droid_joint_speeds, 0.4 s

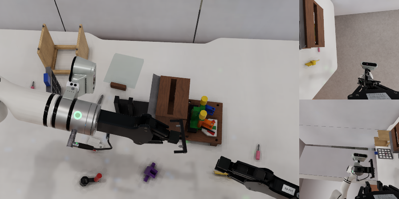R joints -15 93 -115 -91 -37 -63 145, 239 -65 266, 39 92 -1, 11 -5 -99, 22. L joints -33 -94 113 50 -137 -84 21, 290 15 252, -13 -98 -17, 0 -17 98, 2. Camera 94 51 776, 46 2 -89, 4 -100 0

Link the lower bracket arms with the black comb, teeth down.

[0.04, 0.08, -0.04, 0.05, 0.02, 0.00, 0.03, 0.63, 0.01, -0.08, -0.06, -0.04, -0.04, -0.05, 0.16, 1.00]
